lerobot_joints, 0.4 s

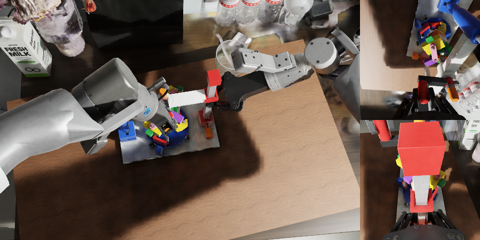R joints 49 47 -58 -69 37 1 68, 470 -120 219, 4 87 -49, 100 -4 1, 14. L joints -120 23 121 -95 83 -49 20, 420 -17 306, 9 -33 -94, 97 26 1, 19. Camera 169 19 1042, 31 -7 -95, -23 -97 0
{"right_j1.pos": 48.7, "right_j2.pos": 46.7, "right_j3.pos": -57.9, "right_j4.pos": -69.2, "right_j5.pos": 36.5, "right_j6.pos": 0.6, "right_j7.pos": 67.9, "right_grip.pos": 19, "left_j1.pos": -119.6, "left_j2.pos": 22.8, "left_j3.pos": 121.0, "left_j4.pos": -94.6, "left_j5.pos": 83.5, "left_j6.pos": -48.6, "left_j7.pos": 20.4, "left_grip.pos": 26}

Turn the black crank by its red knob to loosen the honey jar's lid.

{"right_j1.pos": 48.7, "right_j2.pos": 46.7, "right_j3.pos": -57.9, "right_j4.pos": -69.2, "right_j5.pos": 36.5, "right_j6.pos": 0.6, "right_j7.pos": 67.9, "right_grip.pos": 4, "left_j1.pos": -119.1, "left_j2.pos": 20.9, "left_j3.pos": 120.6, "left_j4.pos": -93.1, "left_j5.pos": 82.8, "left_j6.pos": -48.8, "left_j7.pos": 19.9, "left_grip.pos": 8}
